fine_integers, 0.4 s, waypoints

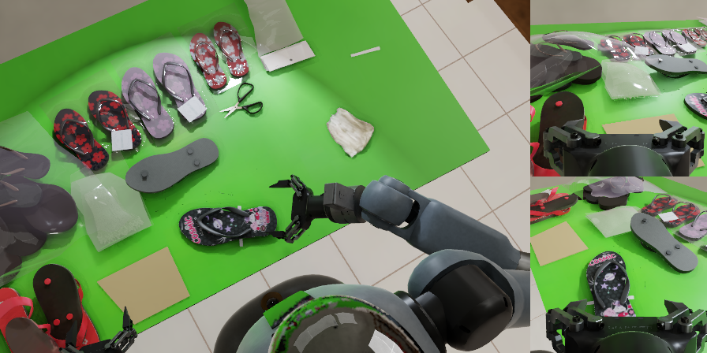R 312 -88 92, 46 62 -63, 80 -60 0, 103. L 292 323 130, 77 -23 -60, -26 -96 3, 103. Camera 119 30 1200, 23 -13 -96, -51 -86 0
31162,-8833,9187,-22666,-11364,-10701,10320,29167,32305,12975,26652,-3356,13233,10320

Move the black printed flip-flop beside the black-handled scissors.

31763,-3392,8249,-21535,-12822,-10127,10320,29167,32305,12975,26652,-3356,13233,10320
